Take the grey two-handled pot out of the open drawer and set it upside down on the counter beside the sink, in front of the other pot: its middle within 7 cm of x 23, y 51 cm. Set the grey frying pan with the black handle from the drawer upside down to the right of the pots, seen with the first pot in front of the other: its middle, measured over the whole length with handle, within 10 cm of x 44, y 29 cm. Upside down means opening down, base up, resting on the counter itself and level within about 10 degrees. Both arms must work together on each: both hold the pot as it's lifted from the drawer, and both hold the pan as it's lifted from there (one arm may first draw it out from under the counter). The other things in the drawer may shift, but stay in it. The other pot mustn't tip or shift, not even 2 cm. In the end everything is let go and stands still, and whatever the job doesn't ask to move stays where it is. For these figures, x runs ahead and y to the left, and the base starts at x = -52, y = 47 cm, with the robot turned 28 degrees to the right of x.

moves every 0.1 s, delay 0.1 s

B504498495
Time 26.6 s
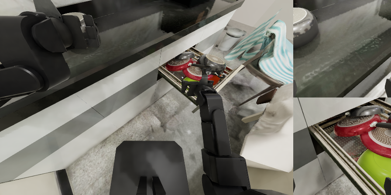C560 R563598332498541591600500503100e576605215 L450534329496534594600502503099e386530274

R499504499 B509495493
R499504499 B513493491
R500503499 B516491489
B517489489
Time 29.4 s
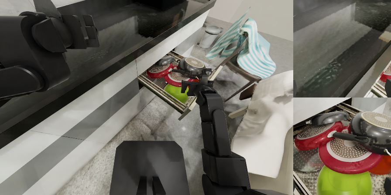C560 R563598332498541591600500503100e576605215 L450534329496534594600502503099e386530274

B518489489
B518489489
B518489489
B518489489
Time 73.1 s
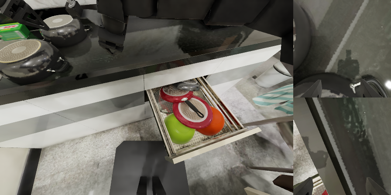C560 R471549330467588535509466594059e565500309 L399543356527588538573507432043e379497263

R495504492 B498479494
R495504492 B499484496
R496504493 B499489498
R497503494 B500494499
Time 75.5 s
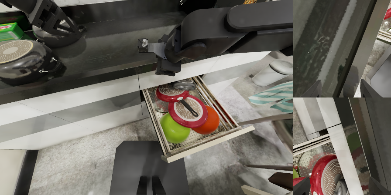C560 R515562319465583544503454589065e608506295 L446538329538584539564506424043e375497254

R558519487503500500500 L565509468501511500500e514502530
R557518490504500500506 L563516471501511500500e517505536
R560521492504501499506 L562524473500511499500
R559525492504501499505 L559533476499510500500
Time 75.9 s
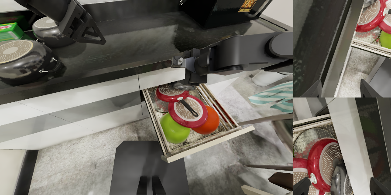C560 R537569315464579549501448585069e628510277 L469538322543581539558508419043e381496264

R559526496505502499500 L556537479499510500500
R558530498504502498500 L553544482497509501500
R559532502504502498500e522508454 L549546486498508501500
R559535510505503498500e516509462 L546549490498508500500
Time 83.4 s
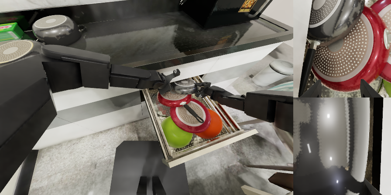C560 R593642355449548571487413548047e616556277 L535613331556577530537510407043e440541306

R522507473498488495490
R523508474497489496490
R522509473497489496490
R523510472496490495490
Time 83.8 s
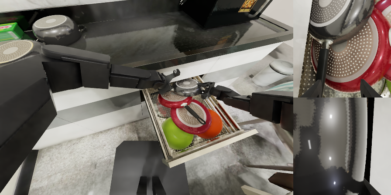C560 R596638351438544565481411542046e618555276 L535613331556577530536510407043e440541306

R522510471495491495490
R522510470495492494490
R522510472495493494490
R520510474495493494490
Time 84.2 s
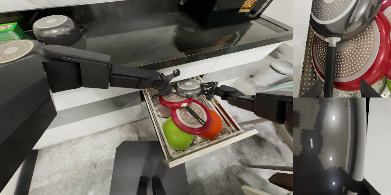C560 R598635349433543561479411539046e620554275 L535613331556577530536510407043e440541306

R518510480495495494490
R516510484495496494490
R514510487495498494490
R513509489496498494490
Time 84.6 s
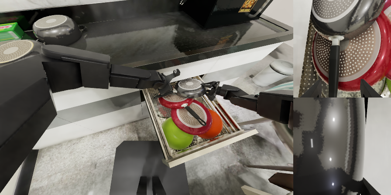C560 R599634348431544558477411539045e621552275 L535613331556577530536510407043e440541306

R511508490496498494490
R510507492497499494490
R509506493497499494490
R508507493497499495490
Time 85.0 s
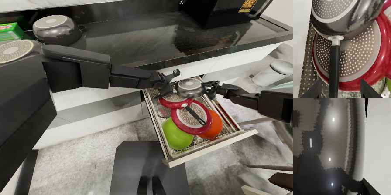C560 R598633348432545557475412540045e621551275 L535613331556577530536510407043e440541306

R509507493497499495490
R509508492497499496490
R509508492497499496490
R510508492498499496490
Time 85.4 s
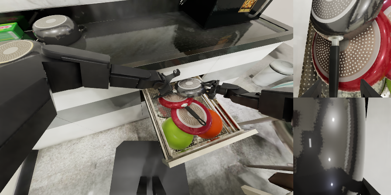C560 R598633349432546557475412540045e621550275 L535613331556577530536510407043e440541306

R510508492498499496490
R510508492497499496490
R510508492497499496490
R510508492498499496490
R510508492498499496490
R510508492498499496490
R510508492498500496490
R510508492498500496490
R510508491497499496490
R507506494498499497490 L498511503501500500500
R505504496499500498490 L497522506503501499500
R504503497 L494536509504501500500
R502502498500500499490 L493540510504500500500
R501501499 L495533510504500500500
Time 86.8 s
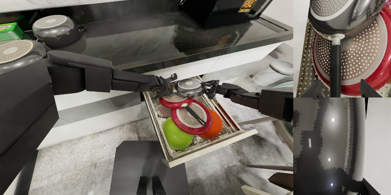C560 R598633349432546557475412540045e621550275 L534623333560573533534514407043e442546304

R502502499 L497533512504500500500
R502502498 L499534514504500500500
R502502498 L499531512503500501500
R502502498 L503525511
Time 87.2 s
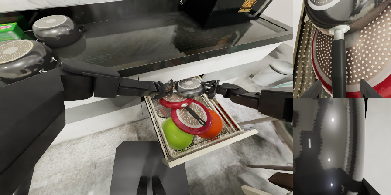C560 R598633349432546558475412540045e621550275 L534634336561571535533518407043e447552303

R502502498 L507519514
R502502498 L510516513
R502502498 L505511508
R502502498 L503509507
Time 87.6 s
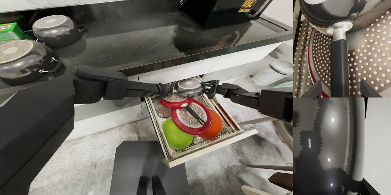C560 R598633349432546558475412540045e621550275 L538642339561571536532519407043e454556302

R502502498 L503508507
R502502498 L506509506
R502502498 L507508504
R502502499 L505507505
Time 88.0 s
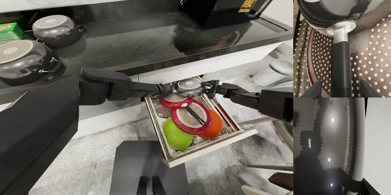C560 R598633349432545558475412540045e621550275 L540644340561571536532519407043e458557301

R502502499 L503506506
R502502499 L503506506
R502502499 L503506504
R502502499 L502504502e503506497
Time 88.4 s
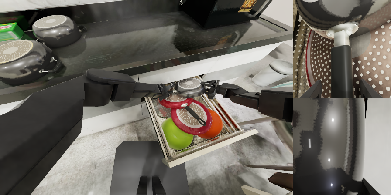C560 R598633349432546558475412540045e621550275 L541646342560571537533520408043e461559300

R502502499 L501503500e500505497
R502502499 L500504498
R502502499 L500503498
R501502499 L500503498
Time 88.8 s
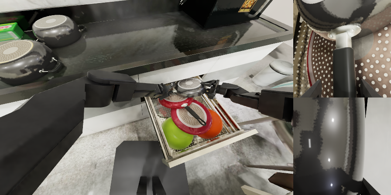C560 R598633349432546558474412540045e621550275 L541646343561570537532521408043e461559300

R502502499 L500503498
R501502498 L500503498
R502502498 L500503498
R501501498 L500503498
R502502498 L500503498
R501502498 L500502499
R502502498 L500502499
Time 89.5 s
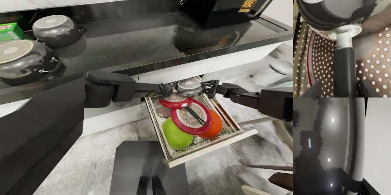C560 R598633349432546557474412540045e621550276 L541646343561570537533520408043e461560300

R502502498 L500502499
R501502498 L500502499
R501502498 L500502499
R501502498 L500502499
R502502498 L500502498
R502502498 L500502499
R501502498 L500502499
R501502498 L502504498501500500491
R501502498 L504506498501500500491
R501502498 L504505497500500500461
R501502498 L502503498500500501467
